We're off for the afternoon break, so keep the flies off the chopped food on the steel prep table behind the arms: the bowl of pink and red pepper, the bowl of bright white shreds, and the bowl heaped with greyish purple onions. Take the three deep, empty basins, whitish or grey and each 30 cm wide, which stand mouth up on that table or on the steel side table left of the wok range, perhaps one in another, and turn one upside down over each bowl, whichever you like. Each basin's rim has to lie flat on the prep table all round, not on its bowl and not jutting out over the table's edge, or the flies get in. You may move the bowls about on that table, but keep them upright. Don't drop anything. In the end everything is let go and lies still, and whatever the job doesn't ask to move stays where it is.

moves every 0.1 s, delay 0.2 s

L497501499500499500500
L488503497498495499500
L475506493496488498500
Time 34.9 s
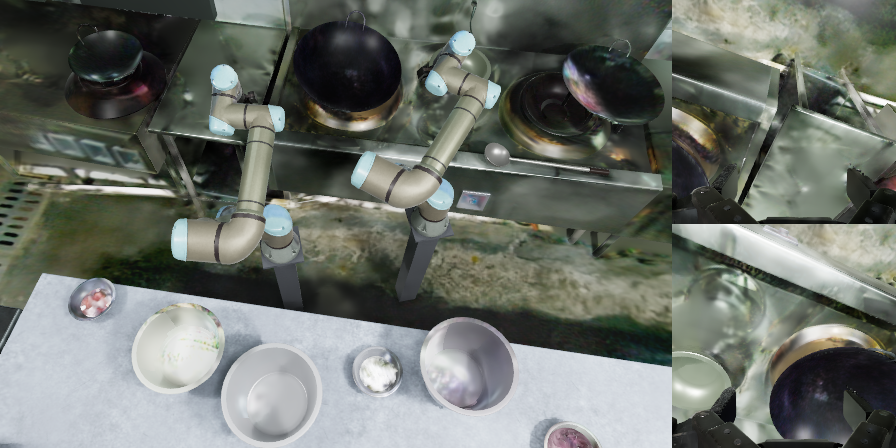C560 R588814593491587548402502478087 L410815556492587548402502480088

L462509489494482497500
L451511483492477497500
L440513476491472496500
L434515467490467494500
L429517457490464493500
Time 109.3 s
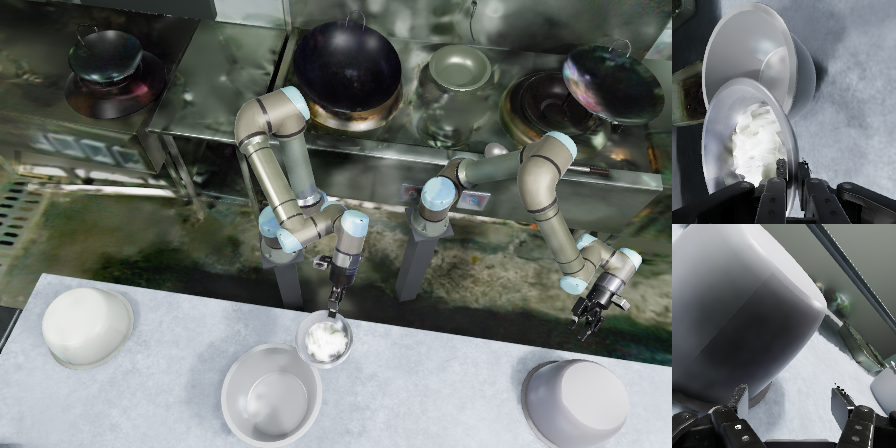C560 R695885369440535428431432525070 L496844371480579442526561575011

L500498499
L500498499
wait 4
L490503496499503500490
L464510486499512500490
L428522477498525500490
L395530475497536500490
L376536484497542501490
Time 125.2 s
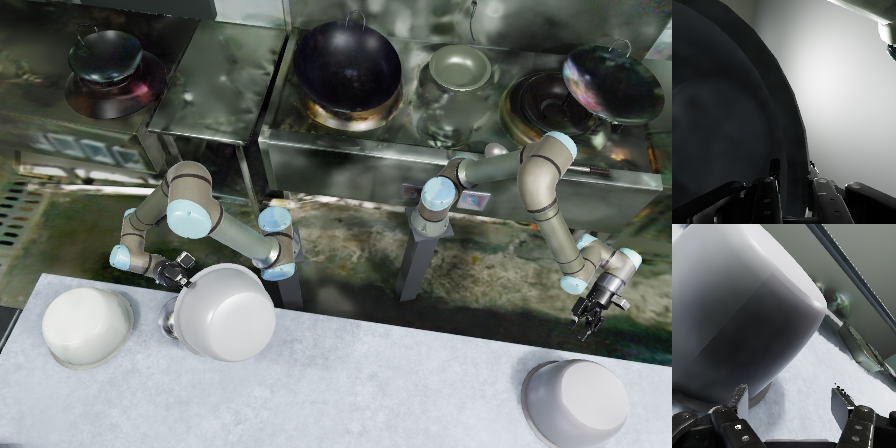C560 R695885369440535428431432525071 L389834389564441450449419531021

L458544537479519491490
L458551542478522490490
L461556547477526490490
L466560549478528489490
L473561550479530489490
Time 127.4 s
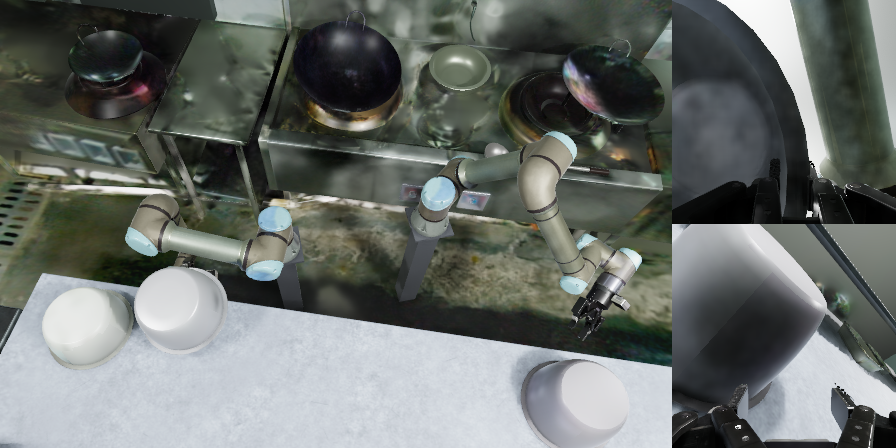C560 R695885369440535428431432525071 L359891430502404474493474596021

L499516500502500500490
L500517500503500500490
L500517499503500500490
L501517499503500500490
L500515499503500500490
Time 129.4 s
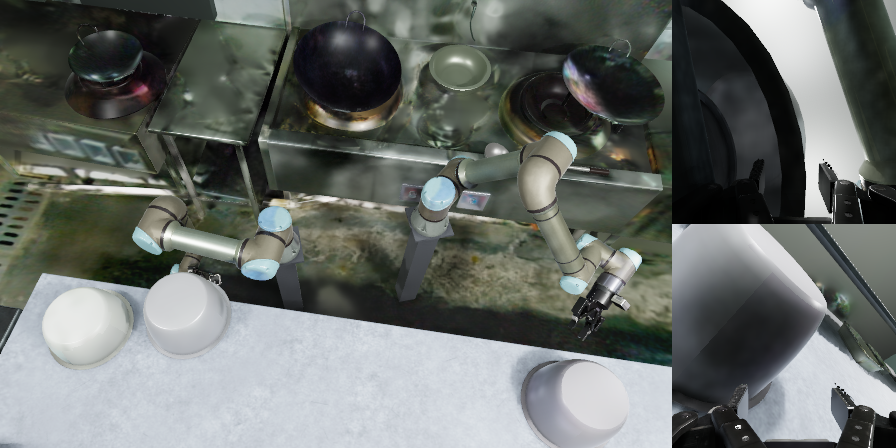C560 R695885369440535428431432525071 L358912429503407463493463592047

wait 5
L500505503501502502500
L500510505502503504500
L500515507502504505500
L500515507502503505500
L500515508502504505500
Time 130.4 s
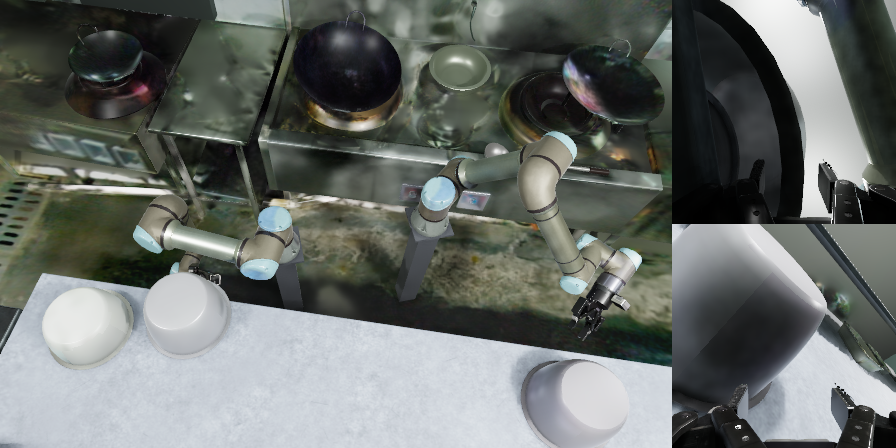C560 R695885369440535428431432525071 L358915431505408461497461592047

L500514508503504506500
L500510504502502504500
L500507507504504507500
L499506510506506511500
L499505511506506512500
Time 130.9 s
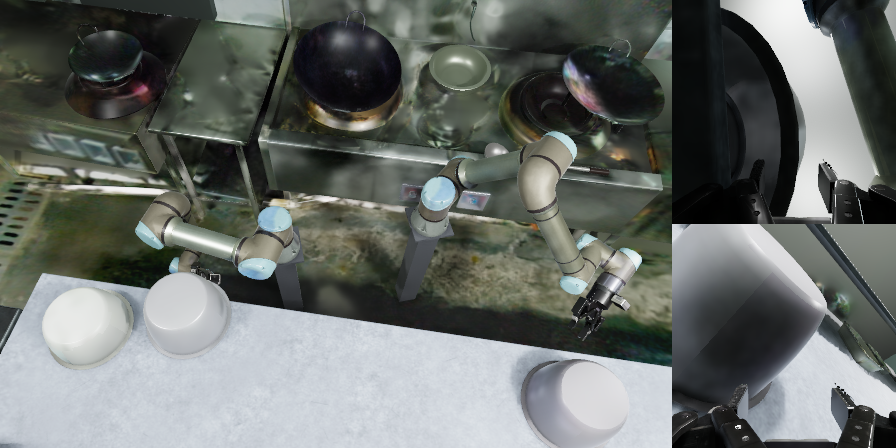C560 R695885369440535428431432525071 L358921434510410458505458591047

L498503510507506513460
L499502511508507514460
L500501511509508515460
L502500507507506512470
L502499505506504510485
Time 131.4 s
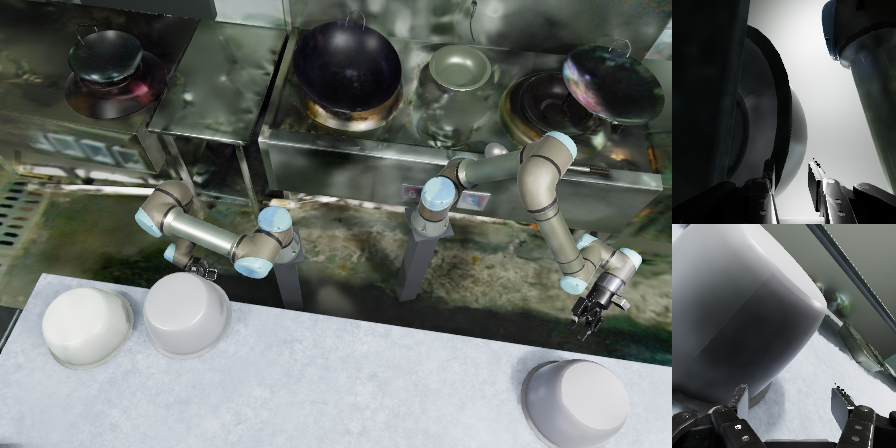C560 R695885369440535428431432525071 L358923439523419446525451584015

L502499505506504509495
L505499505509506512500
L508499504511508515500
L511498503512509517500
L512498502511508516500
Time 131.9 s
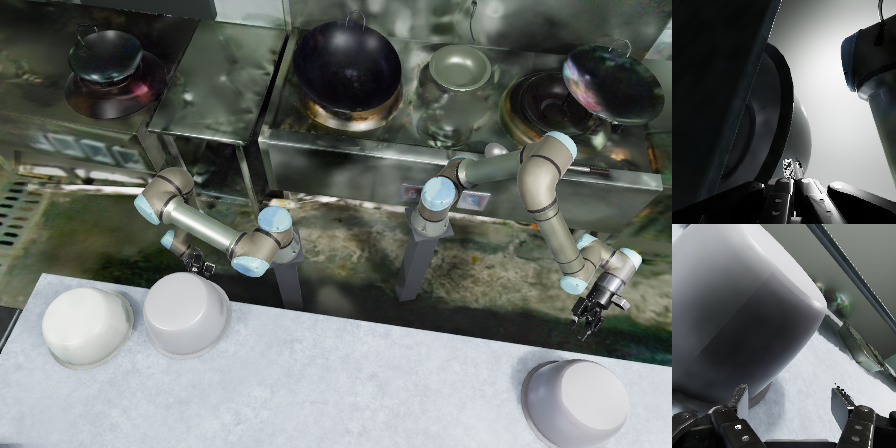C560 R695885369440535428431432525071 L361923441533434433543447573000

L513497500512508516500
L514497499512509516500
L514496498513509516500
L513496498513509516500
L510494498514509516500
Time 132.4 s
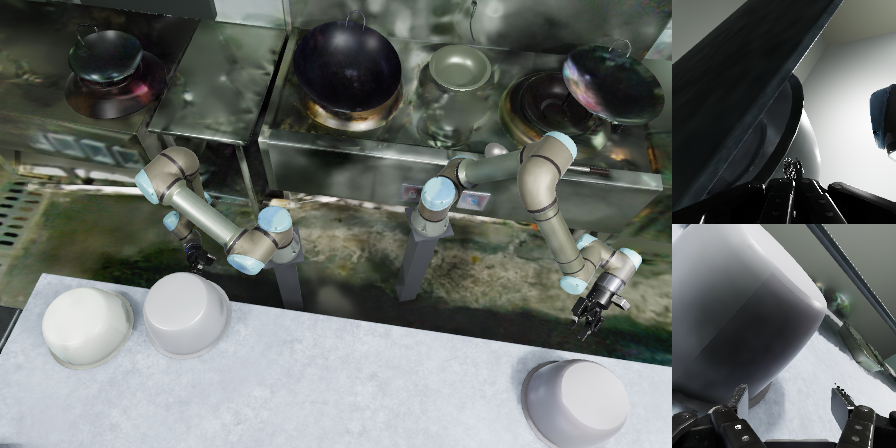C560 R695885369440535428431432525071 L366922441536454419563449558000

L509494498514509516500
L507492498514509516500
L506492497514508516500
L504490497515508516500
L502490497515507516500
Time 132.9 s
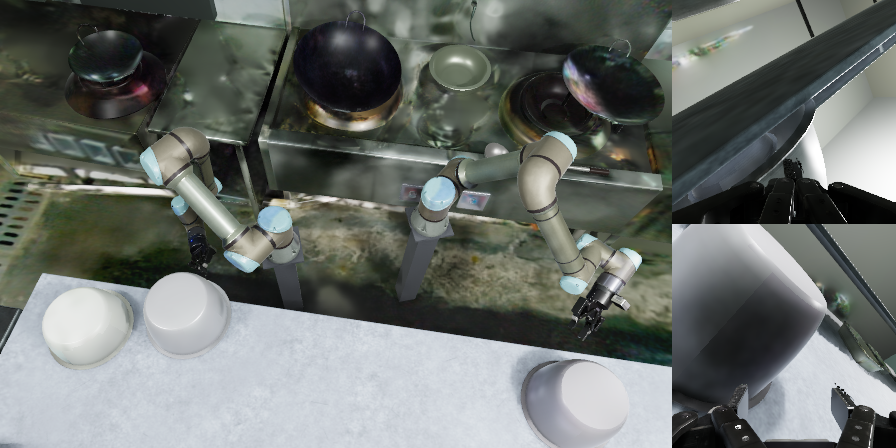C560 R695885369440535428431432525071 L371919440533482407582457537000

L500489497516507516500
L499489497515506516500
L499489497515505515500
L499489498514504515500
L499488498515505515500
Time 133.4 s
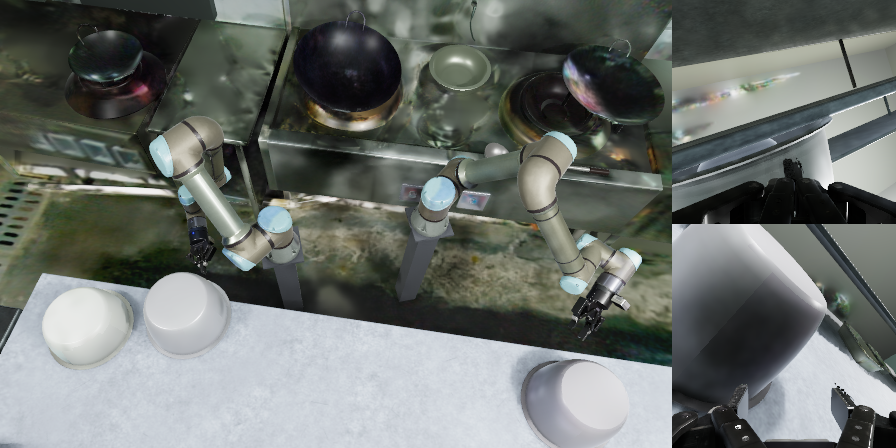C560 R695885369440535428431432525071 L371915438524511404594473520000

L498488498515505516500
L500492492510500511500
L501497487504495505500
L503500483500491500500
L502500486500492500500
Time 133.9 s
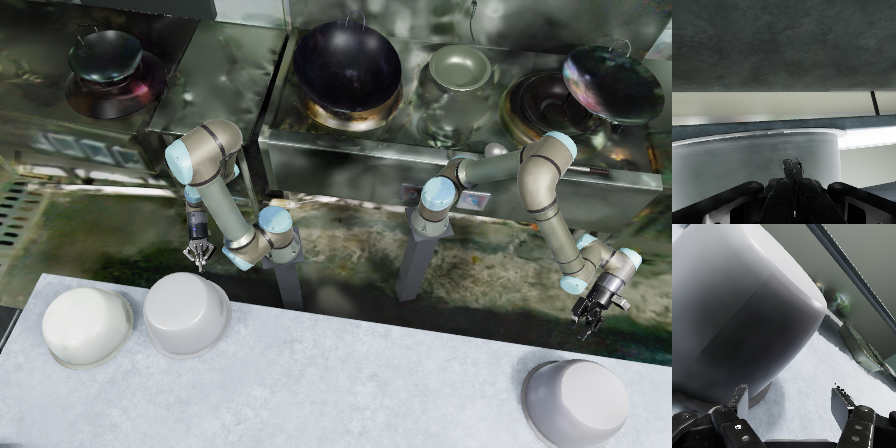C560 R695885369440535428431432525071 L371911435519532407598488516000

L501500486500491500500
L500500485500491500500
L499500483500489500500
L499499486500491500500
L498500486500491500500
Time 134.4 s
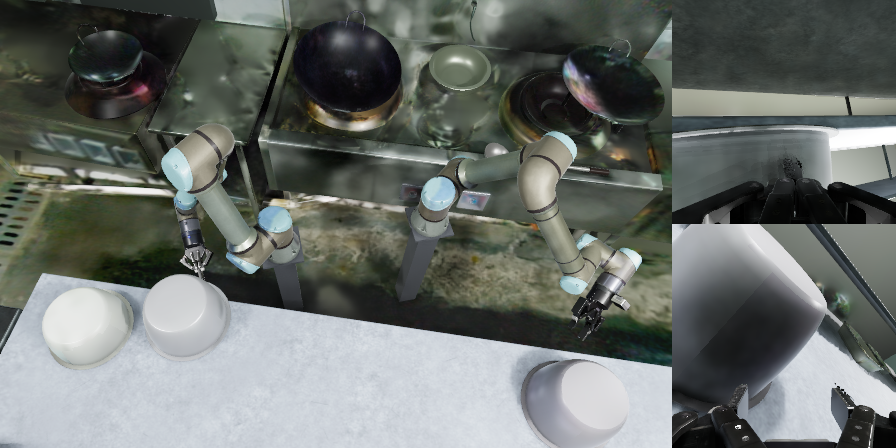C560 R695885369440535428431432525071 L372911428532531411595488530000

L498500486500491500500
L498500487500492500500
L499500487500492500500
L499500486500492500500
L498500486500492501500
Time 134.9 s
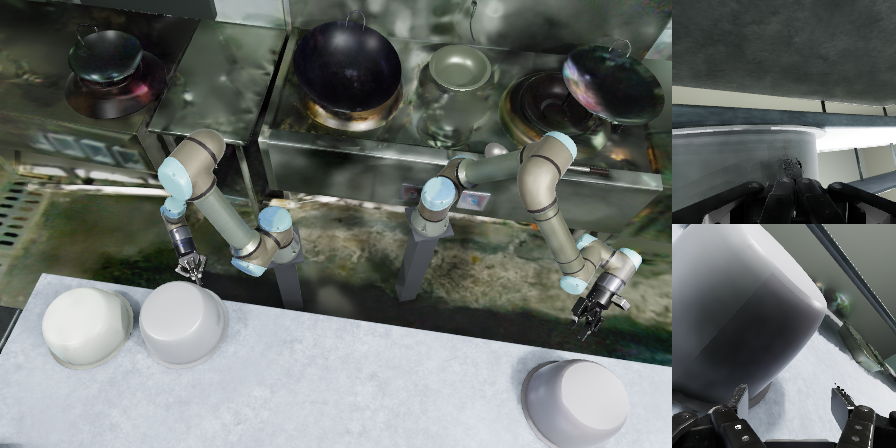C560 R695885369440535428431432525071 L371911423543531415590488541000

L498500487500492501500
L498500486500492500500
L498500484500491500500
L498500489500494500500
L498500489500494500500
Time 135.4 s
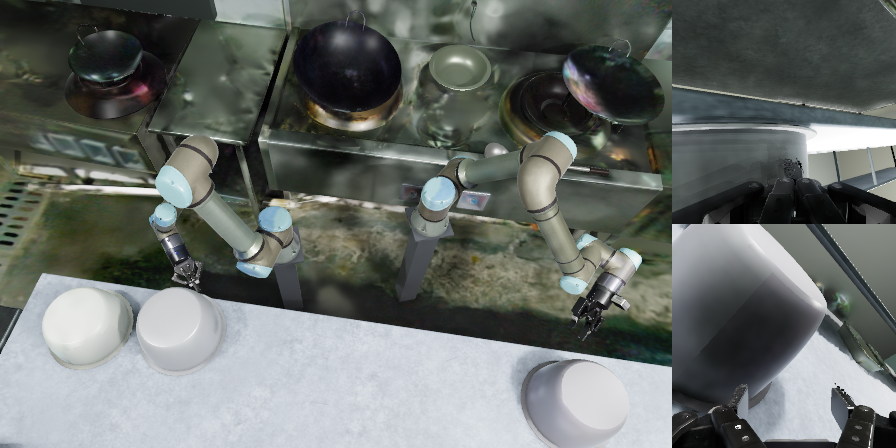C560 R695885369440535428431432525071 L370911416554531422584488554000

L498500488500494500500
L498500484500492500500
L498500484500492500500
L497500483500492500500
L498500487500494500500
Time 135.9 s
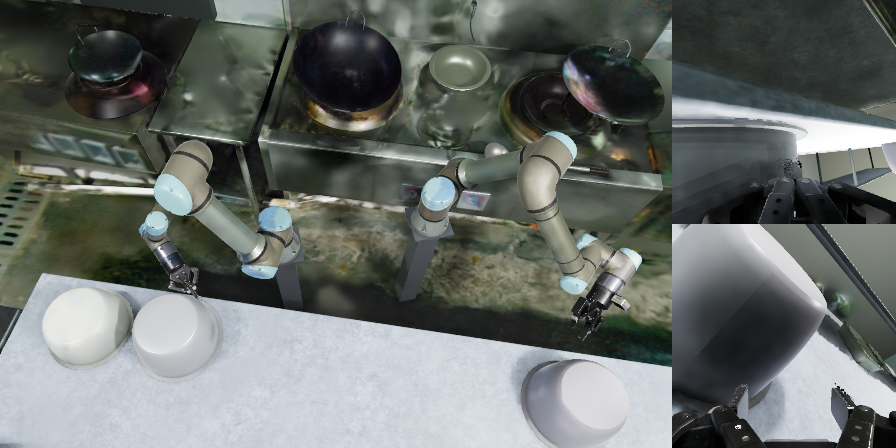C560 R695885369440535428431432525071 L370911410562531428578488562000

L500483503500502500500
L503467518500509500500
L503454526500513501540
L503454524500512501540
L503454523500512501540
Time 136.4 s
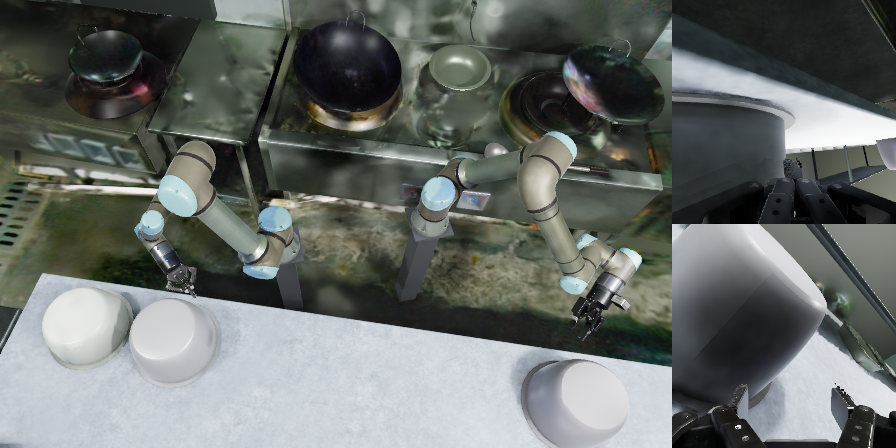C560 R695885369440535428431432525071 L370899414557531424582488557007

L504454522500512500540
L503471514501508500540
L501487506501503500532
L500500500500500500520
L500500500500500500508
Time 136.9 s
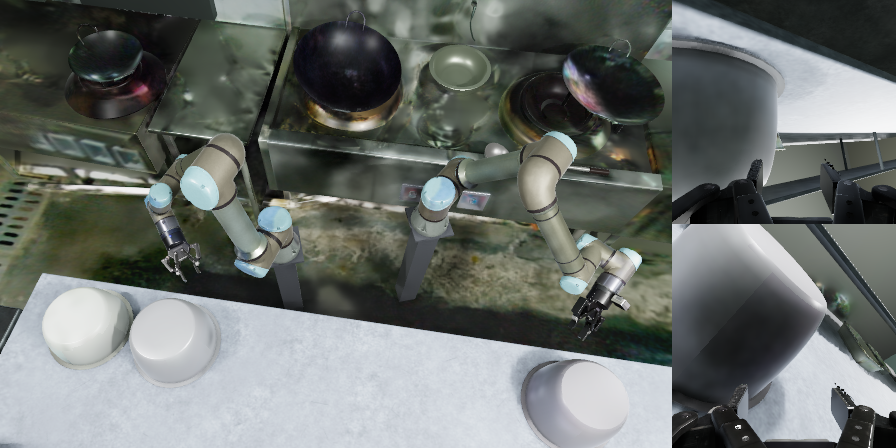C560 R695885369440535428431432525071 L371886420547532418588488546063

hold
hold
hold
hold
hold
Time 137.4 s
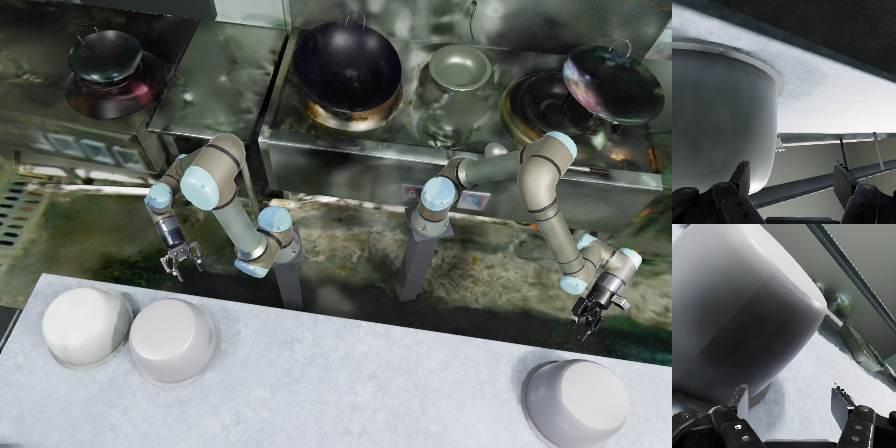C560 R695885369440535428431432525071 L371886420547532418588488546070

hold
hold
hold
hold
hold
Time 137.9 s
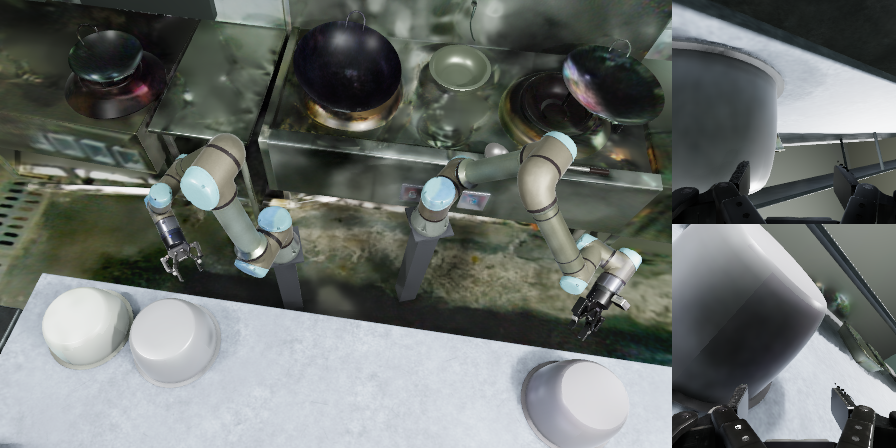C560 R695885369440535428431432525071 L371886420547532418588488546070

hold
hold
hold
hold
hold
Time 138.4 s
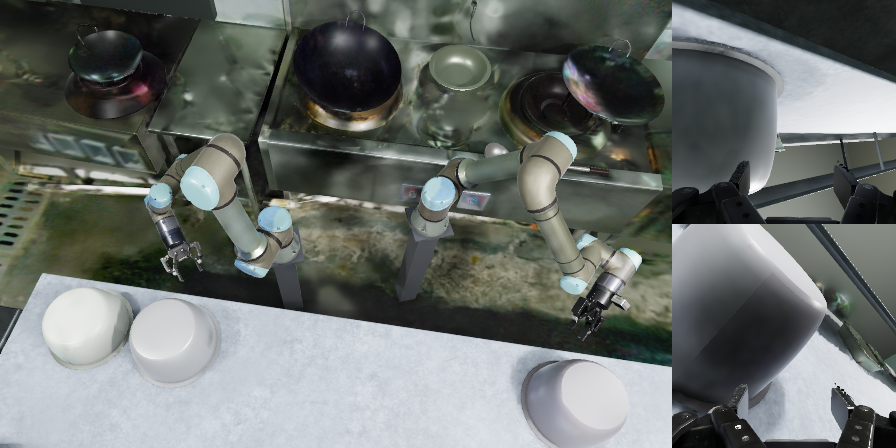C560 R695885369440535428431432525071 L371886420547532418588488546070

done
